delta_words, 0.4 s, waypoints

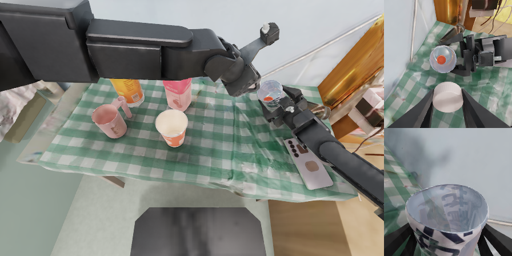R 250 420 364, -41 8 91, 71 -59 37, 70. L 148 314 312, 71 67 24, 31 2 -95, 36. Base. Camera 521, 0 87 50, 100 0 0

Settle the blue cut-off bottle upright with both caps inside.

R right 5 down 12 near 10 tipaway 6 cw 2 tipright 14 close 6 L right 13 down 32 away 4 tipright 3 close 6 B500500500
